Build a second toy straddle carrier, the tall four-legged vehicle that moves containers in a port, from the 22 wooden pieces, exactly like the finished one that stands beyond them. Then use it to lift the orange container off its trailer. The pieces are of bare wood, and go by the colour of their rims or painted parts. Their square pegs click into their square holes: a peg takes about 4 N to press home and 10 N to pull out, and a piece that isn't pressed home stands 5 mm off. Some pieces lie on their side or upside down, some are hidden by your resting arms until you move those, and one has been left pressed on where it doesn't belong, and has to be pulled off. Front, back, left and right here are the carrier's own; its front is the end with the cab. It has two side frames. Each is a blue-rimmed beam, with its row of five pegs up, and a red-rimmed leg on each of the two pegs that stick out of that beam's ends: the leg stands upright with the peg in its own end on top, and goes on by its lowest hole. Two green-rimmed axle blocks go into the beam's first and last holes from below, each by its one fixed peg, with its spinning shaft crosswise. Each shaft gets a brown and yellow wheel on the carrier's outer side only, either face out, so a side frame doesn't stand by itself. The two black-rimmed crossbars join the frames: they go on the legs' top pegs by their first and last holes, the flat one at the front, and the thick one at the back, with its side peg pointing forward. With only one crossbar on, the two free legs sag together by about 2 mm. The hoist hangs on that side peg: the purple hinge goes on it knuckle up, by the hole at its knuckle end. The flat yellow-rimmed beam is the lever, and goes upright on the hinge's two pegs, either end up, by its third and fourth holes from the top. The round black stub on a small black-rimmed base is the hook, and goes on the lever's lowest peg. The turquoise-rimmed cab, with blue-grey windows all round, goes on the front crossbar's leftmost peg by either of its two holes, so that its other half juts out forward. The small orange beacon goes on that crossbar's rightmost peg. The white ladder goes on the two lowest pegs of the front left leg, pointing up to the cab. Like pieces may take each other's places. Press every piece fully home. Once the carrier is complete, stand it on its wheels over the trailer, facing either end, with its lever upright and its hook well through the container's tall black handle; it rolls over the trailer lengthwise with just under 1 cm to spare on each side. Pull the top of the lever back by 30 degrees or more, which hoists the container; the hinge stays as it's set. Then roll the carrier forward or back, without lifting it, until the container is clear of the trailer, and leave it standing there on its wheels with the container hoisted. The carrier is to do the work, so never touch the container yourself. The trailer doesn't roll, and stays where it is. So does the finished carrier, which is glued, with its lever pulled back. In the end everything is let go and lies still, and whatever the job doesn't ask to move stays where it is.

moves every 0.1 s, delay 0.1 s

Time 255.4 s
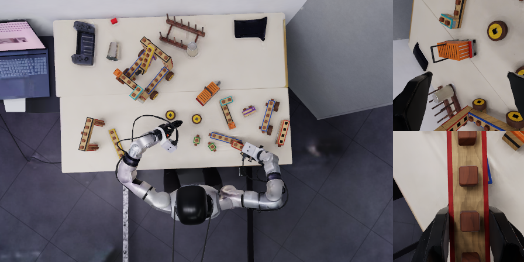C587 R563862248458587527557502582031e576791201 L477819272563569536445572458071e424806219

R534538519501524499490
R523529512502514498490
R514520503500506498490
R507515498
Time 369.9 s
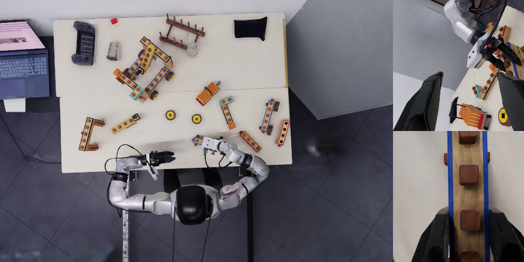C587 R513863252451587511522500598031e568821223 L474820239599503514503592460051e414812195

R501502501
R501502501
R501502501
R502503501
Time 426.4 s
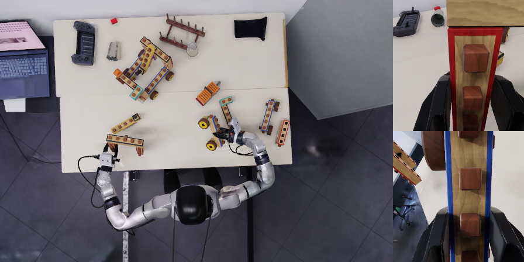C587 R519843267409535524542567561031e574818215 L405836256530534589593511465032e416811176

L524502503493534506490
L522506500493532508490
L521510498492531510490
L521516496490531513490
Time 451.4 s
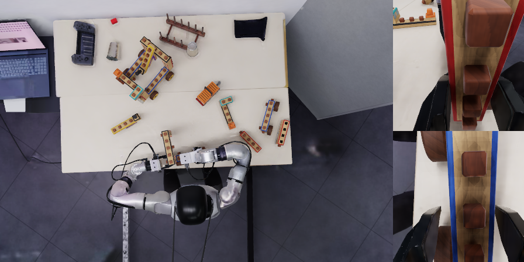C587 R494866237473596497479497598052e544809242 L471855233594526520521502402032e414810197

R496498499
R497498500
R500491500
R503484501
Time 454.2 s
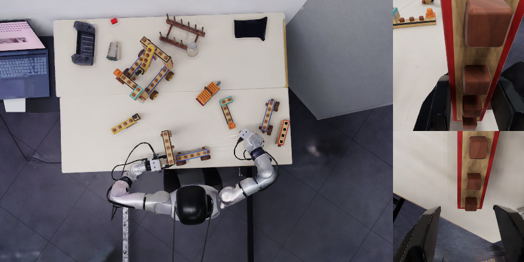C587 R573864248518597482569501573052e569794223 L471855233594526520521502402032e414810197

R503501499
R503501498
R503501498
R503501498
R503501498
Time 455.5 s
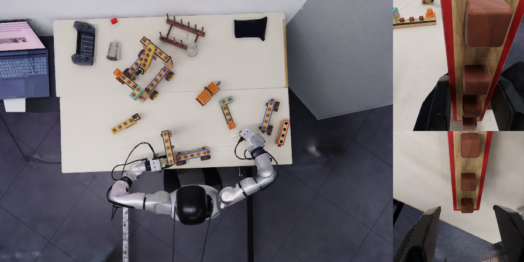C587 R574865247518597482570500572052e569795224 L471855233594526520521502402032e414810197

R503513498
R504518499500501499500
R503520499
R502518501
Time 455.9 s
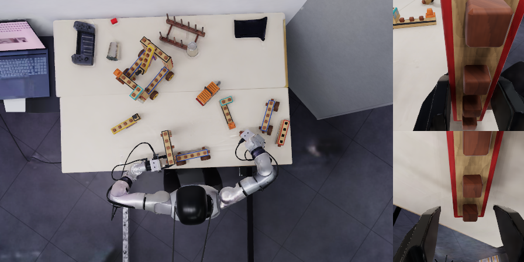C587 R576872245519596480570501571052e569798224 L471855233594526520521502402032e414810197

R502513501
R501509502
R500504502502500501460
R499502502501499501460
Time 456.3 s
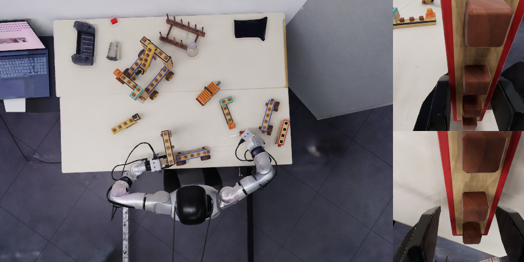C587 R576875245519596481570500571035e569800225 L471855233594526520521502402032e414810197

R499500502501500501462
R500500501501500500470
R499500501501500500470
R499500501500500500470
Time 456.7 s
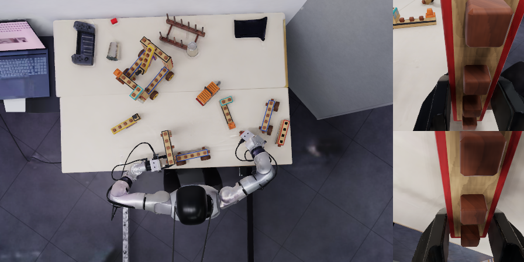C587 R576875245519596481570500571031e569800225 L471855233594526520521502402032e414810197

hold
hold
hold
hold
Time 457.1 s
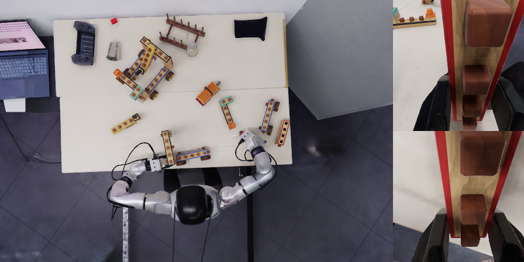C587 R576875246519596481570500571031e569799225 L471855233594526520521502402032e414810197

R500493501
R500487501
R497480500501498503490
R496477497501497505490
R483483497504491515490
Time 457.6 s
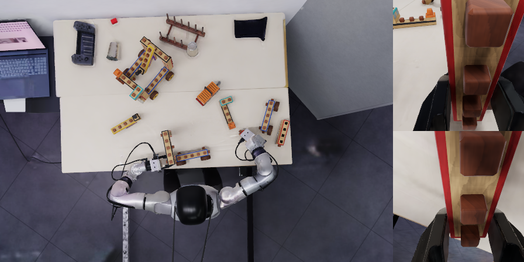C587 R575869247515597483570501572031e570797222 L471855233594526520521502402032e414810197

R470491499507486523490
R462497500509482529490
R457498503511481532490
R456497504511480533490
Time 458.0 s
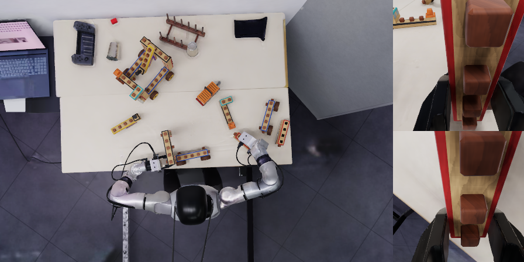C587 R562867246481598493551515584031e574794214 L471855233594526520521502402032e414810197

R455496504512481533490
R456494505512481533490
R457494503512482534490
R458493503512483534490
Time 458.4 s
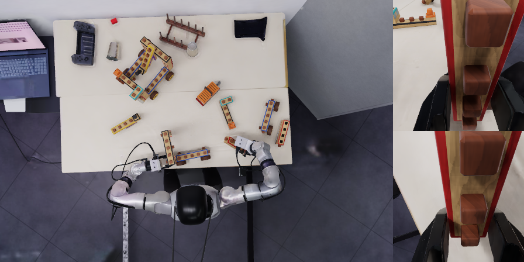C587 R550867246450587497527519594031e575797213 L471855233594526520521502402032e414810197

R458493503512483534490
R459491505512483534490
R461491505512484534490
R463490506513485534490
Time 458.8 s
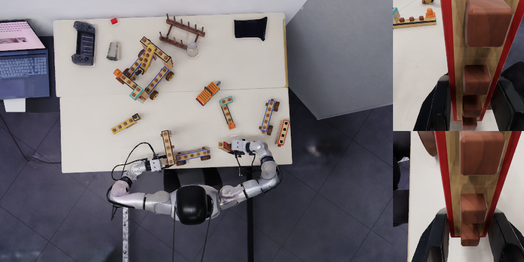C587 R534866245420560489498515599031e573806219 L471855233594526520521502402032e414810197

R464489507514485534490
R469489508512489526490
R476490508510493519490e488529504
R485493505506498510490e495513500
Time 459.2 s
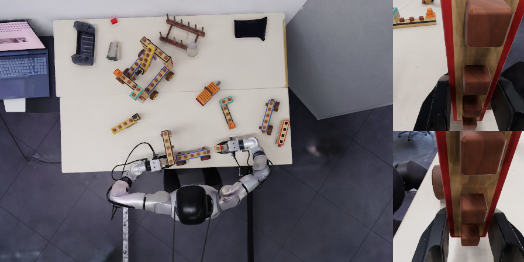C587 R521864245407531480479500598031e568819223 L471855233594526520521502402032e414810197

R488496502503500505490
R494497501
R497498499
hold
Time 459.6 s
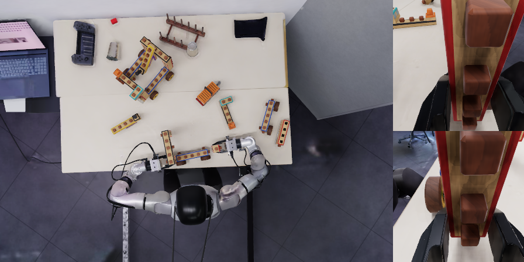C587 R519864246406528481479496598031e567822224 L471855233594526520521502402032e414810197

hold
hold
hold
hold
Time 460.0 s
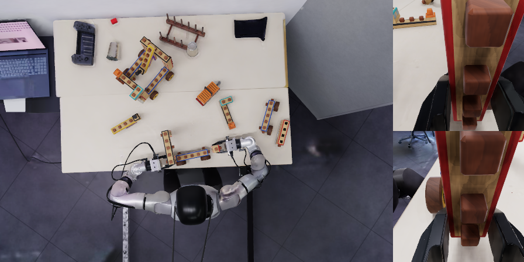C587 R519864246406528480479497598031e567822224 L471855233594526520521502402032e414810197

hold
hold
R501499497
R502499494501499500490
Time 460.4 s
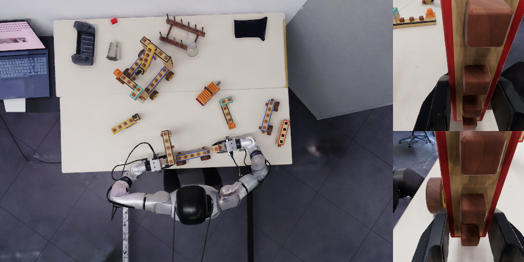C587 R519863246406528481479497598031e568821223 L471855233594526520521502402032e414810197

R499499491
R497500491
R496501493
R496500495
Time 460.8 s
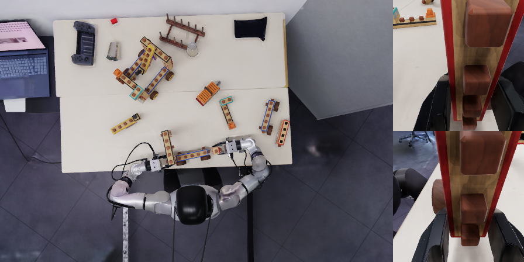C587 R518863244406528480478495597031e569820223 L471855233594526520521502402032e414810197

R497500497
R499500498
hold
hold
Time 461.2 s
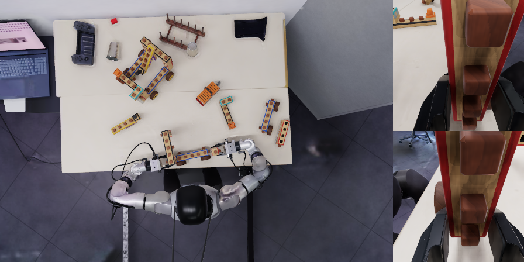C587 R517863243406528479477495597031e569820223 L471855233594526520521502402032e414810197

hold
R500501499
R499501499500499500490
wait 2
R498500499
R497500499
R497500499
R497500500
R497499499
R497499500
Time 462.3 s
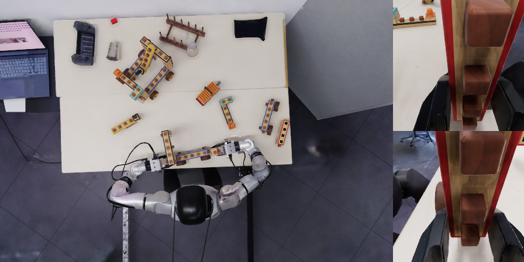C587 R517863242406528479477495597031e569820223 L471855233594526520521502402032e414810197

R497499499
R497500500
R495499499
R495499499
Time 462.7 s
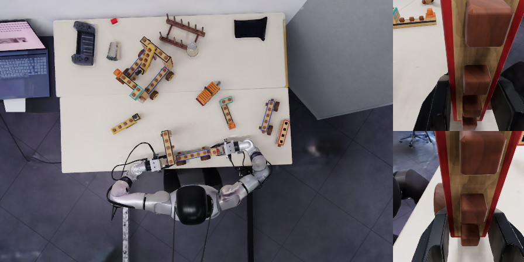C587 R516863243406528480478495597031e569820223 L471855233594526520521502402032e414810197

R496499498
R498499499
R498499499
R498499499
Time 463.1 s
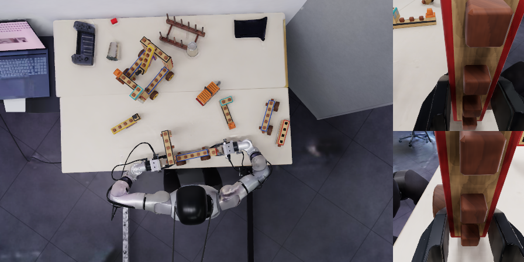C587 R515863242406528480478495597031e569820223 L471855233594526520521502402032e414810197

hold
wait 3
R496499499500499501490 L502498500
R493498498500498502490 L504497500501500499490
R491498497 L506496500501501498490
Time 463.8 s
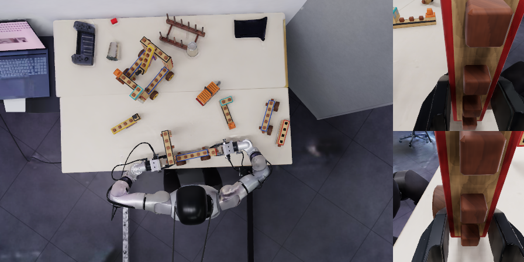C587 R515863242406528480478496597031e568819223 L471855233594527521521502402032e414810197

R490497497500498503490 L507495500502501497490
R492497497500498503490 L506496500502501497490
R494497497 L506495500501501497490
R494497497 L506495500501501497490
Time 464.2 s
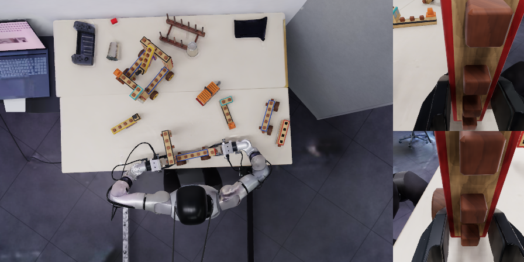C587 R514863242406528480478496597031e568820223 L471855233594527521521502402032e414810197

R494497497 L506495500501501497490
R497498498500499501490 L503497499501501498490
R499499499 L501499499500501499490
R503499500 L500499500500500500490
R507500501500500500490 L499500500
R506500502
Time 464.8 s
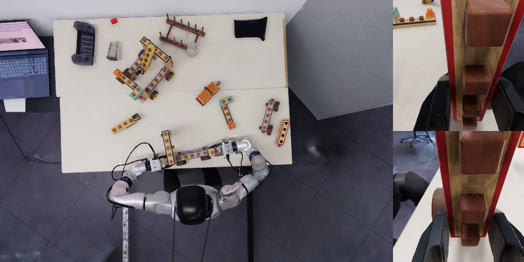C587 R514863242406527478476496597031e568820223 L471855233594527520520502402032e414810197

R505500502
R504500502
R504499502
R504500502
R504500502
R504500502
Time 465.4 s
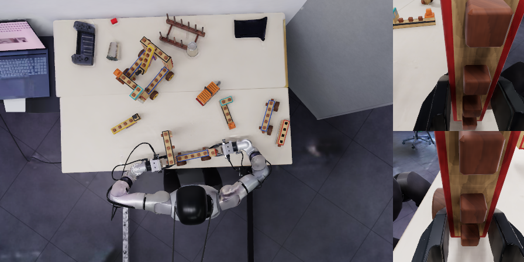C587 R514863242406527478476496597031e568820223 L471855233594526520520502402032e414810197

R503500502
R503500502
R502501502
R502501502
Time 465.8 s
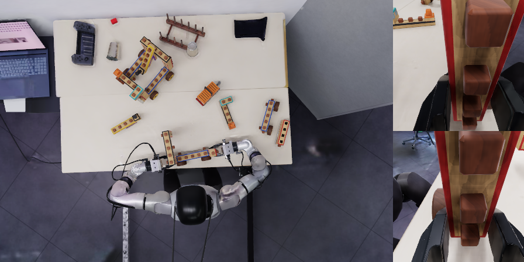C587 R515863242406526478476496597031e568820223 L471855233594526520520502402032e414810197

R502501502
R502501502
R502501502
R502501502
R502501502
R502501502
R502501502 L499500501500500500521
R502501502 L499500501500500500521
R502501501 L499499501500500500517
R498500500 L502498500
